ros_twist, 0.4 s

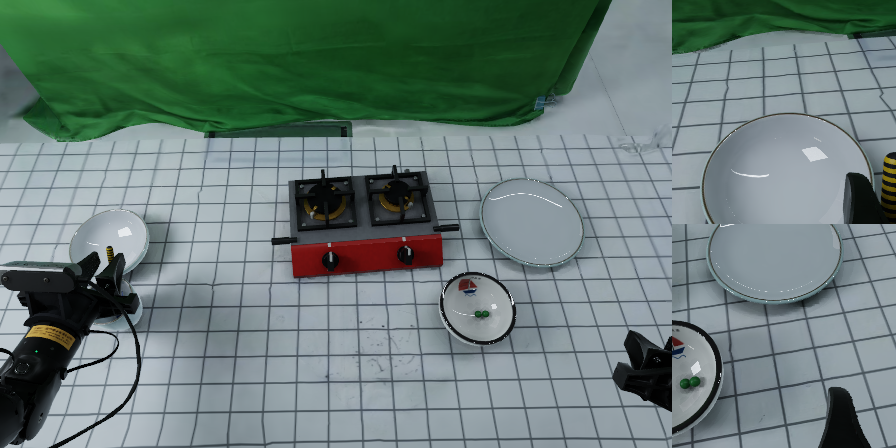R 210 -338 188, 73 -12 -67, -16 -99 0, 36. L 337 347 115, 92 -3 -39, -5 -100 -5, 29. Camera 89 18 676, 49 1 -87, 1 -100 0

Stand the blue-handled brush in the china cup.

right_twist: {linear: {x: 0.000, y: 0.000, z: 0.000}, angular: {x: 0.00, y: 0.00, z: 0.00}}
right_gripper: {position: 0.038}
left_twist: {linear: {x: -0.094, y: 0.004, z: 0.082}, angular: {x: 0.01, y: 0.00, z: 0.01}}
left_gripper: {position: 0.029}
